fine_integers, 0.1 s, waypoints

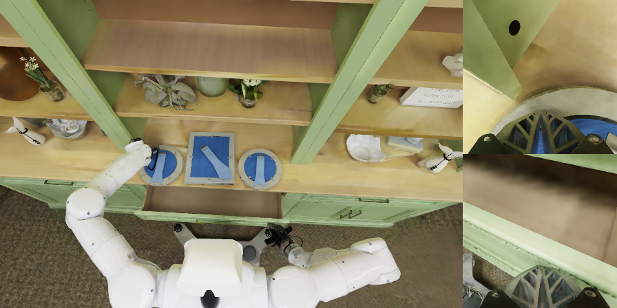R 274 -241 111, 68 38 -63, 49 -87 0, 0. L 599 421 229, 44 24 -86, 49 -87 0, 0. Camera 41 -38 1353, 46 1 -89, 4 -100 1
27381,-24135,11085,-25727,-6687,-12192,0,59890,42059,22900,-28201,-7304,-7627,0

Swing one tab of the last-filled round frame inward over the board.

32061,-23791,10757,-25754,-6060,-12872,0,58977,41832,22881,-28167,-7330,-7601,0
